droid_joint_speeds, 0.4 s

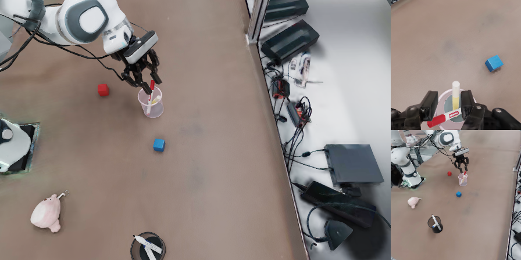R joints 21 4 -1 -136 -45 147 97, 540 134 161, 36 -28 -89, -63 -78 0, 33. Camera 648 -402 863, 3 45 -89, 100 -7 0

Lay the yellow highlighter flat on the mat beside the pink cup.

[-0.06, 0.12, -0.03, 0.01, -0.13, 0.12, 0.08, 0.49]
